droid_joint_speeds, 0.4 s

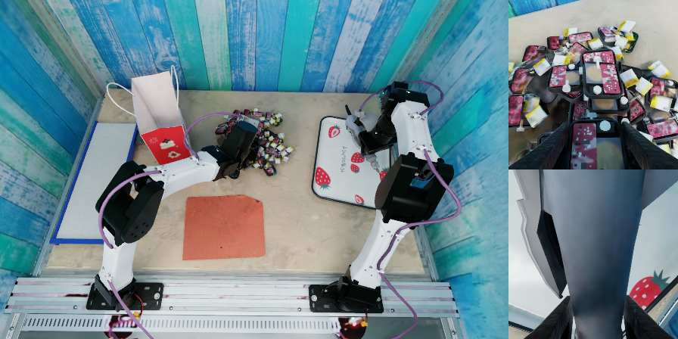R joints -14 124 114 -76 0 -34, 424 -411 108, 7 -2 -100, 35 -94 5, 32. L joints -41 122 86 -2 -19 -12, 472 -28 93, 77 -23 -59, -32 -95 -4, 37. Camera -45 -38 839, 47 -1 -88, 1 -100 2

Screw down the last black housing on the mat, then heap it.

[0.01, 0.16, 0.06, -0.03, 0.03, 0.03, 1.00, 0.00, 0.02, -0.01, 0.02, 0.00, 0.00, 0.62]
